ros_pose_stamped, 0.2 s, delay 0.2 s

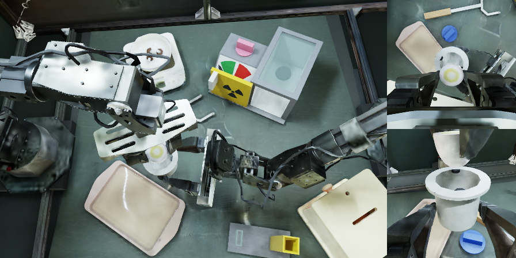R -72 100 158, 18 98 -7, 98 -18 -1, 53. L -74 103 238, -1 3 -100, 34 -94 -3, 36. Camera -222 9 732, 36 5 -93, -3 -100 -7
right_pose: {position: {x: -0.0717, y: 0.1004, z: 0.1577}, orientation: {x: -0.562, y: -0.467, z: -0.523, w: 0.439}}
right_gripper: {position: 0.0532}
left_pose: {position: {x: -0.0740, y: 0.1032, z: 0.2382}, orientation: {x: -0.985, y: -0.173, z: 0.001, w: 0.014}}
left_gripper: {position: 0.0361}

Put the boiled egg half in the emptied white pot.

right_pose: {position: {x: -0.0719, y: 0.1005, z: 0.1578}, orientation: {x: -0.562, y: -0.467, z: -0.522, w: 0.440}}
right_gripper: {position: 0.0417}
left_pose: {position: {x: -0.0729, y: 0.1050, z: 0.2344}, orientation: {x: -0.984, y: -0.174, z: 0.000, w: 0.043}}
left_gripper: {position: 0.0293}
